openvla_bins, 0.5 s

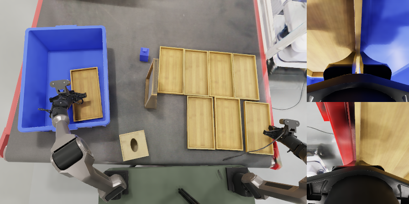R 629 140 981, -3 -26 97, -99 -10 -6, 5. L -413 -47 937, -17 -36 92, -98 15 -12, 5. Camera 952, 8 -25 -96

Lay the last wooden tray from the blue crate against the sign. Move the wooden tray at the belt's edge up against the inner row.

129 127 124 130 129 130 0 132 119 95 129 129 129 0
